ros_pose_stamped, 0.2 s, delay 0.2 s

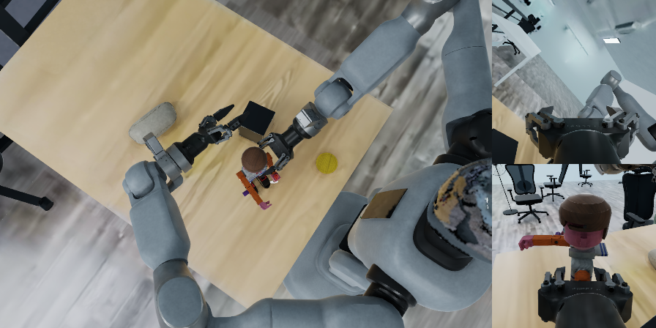R 390 34 178, 30 81 -51, 94 -35 -1, 54. L 484 -40 361, -27 -96 1, -59 17 79, 101. Camera 251 250 1356, 14 -18 -97, -82 -57 -1
right_pose: {position: {x: 0.3895, y: 0.0338, z: 0.1778}, orientation: {x: -0.713, y: -0.495, z: -0.406, w: 0.286}}
right_gripper: {position: 0.0545}
left_pose: {position: {x: 0.4838, y: -0.0399, z: 0.3615}, orientation: {x: 0.628, y: -0.317, z: 0.138, w: 0.697}}
left_gripper: {position: 0.1014}

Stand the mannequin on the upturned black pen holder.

right_pose: {position: {x: 0.3911, y: 0.0341, z: 0.1779}, orientation: {x: -0.713, y: -0.495, z: -0.406, w: 0.286}}
right_gripper: {position: 0.0000}
left_pose: {position: {x: 0.4838, y: -0.0399, z: 0.3614}, orientation: {x: 0.628, y: -0.316, z: 0.138, w: 0.697}}
